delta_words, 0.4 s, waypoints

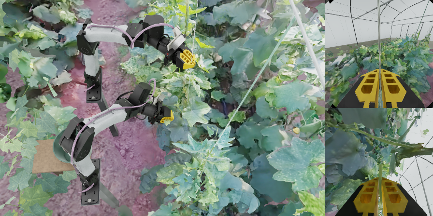R 21 1125 523, 89 44 -15, 46 -86 21, 4. L 92 822 593, 76 2 -64, -64 -1 -76, 3. Camera 2046, -1 89 45, 100 2 0

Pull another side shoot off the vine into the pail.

R left 134 down 61 near 1 tipaway 3 ccw 3 tipleft 17 close 4 L right 0 close 3
